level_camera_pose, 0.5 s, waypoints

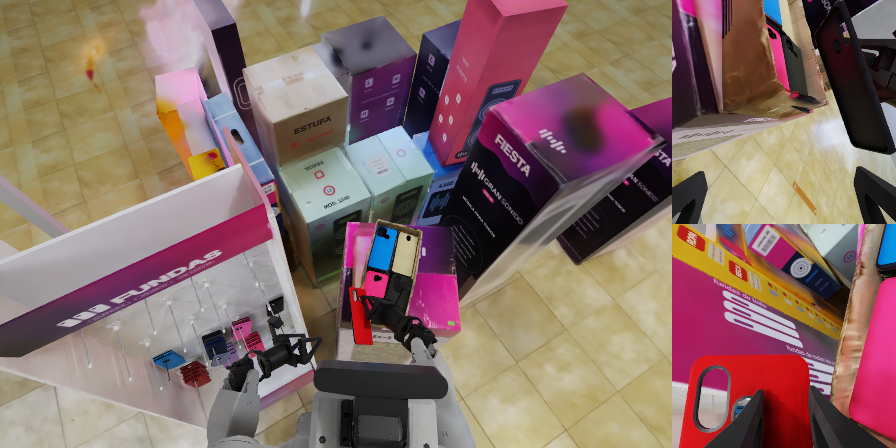R 93 1127 373, -58 45 68, 69 71 12, 27. L -77 1142 260, 77 38 51, 57 -76 -31, 89. Camera 1348, 0 87 49, 100 0 0
R523782343442545568569571512027 L481786315577538551557424469089

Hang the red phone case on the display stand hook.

R517781332422520559539589522016 L490784310591518538530410470089
